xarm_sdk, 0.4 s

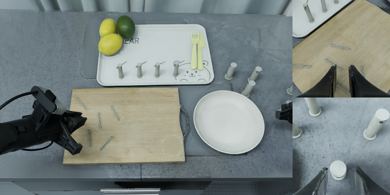R 367 -375 58, 63 8 -77, 14 -99 1, 31. L 277 181 137, 54 -52 -66, -69 -72 0, 12. Camera 5 11 705, 51 2 -86, 3 -100 -1
right.set_servo_cartesian([366.9, -375.2, 58.5, 178.9, -39.5, 8.6])
right.set_gripper_position(267)
left.set_servo_cartesian([277.4, 181.2, 137.2, -179.8, -48.5, -43.9])
left.set_gripper_position(104)

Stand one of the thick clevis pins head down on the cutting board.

right.set_servo_cartesian([373.8, -371.6, 48.8, 178.5, -40.0, 8.4])
right.set_gripper_position(273)
left.set_servo_cartesian([277.6, 181.1, 137.2, -179.8, -48.5, -43.8])
